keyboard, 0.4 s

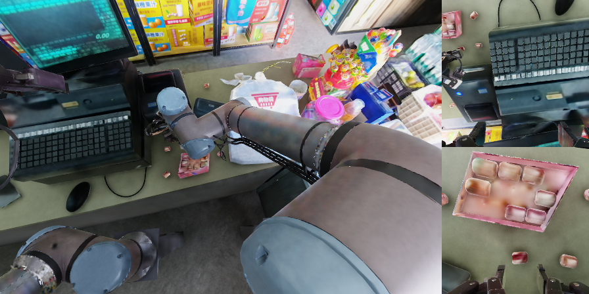R -123 690 333, -5 99 13, -94 0 -35, 42. L -368 328 270, -5 86 51, -100 -1 -9, 87. Camera 766, 4 92 40, 100 -5 0

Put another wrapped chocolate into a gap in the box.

R> f1 s1 x1
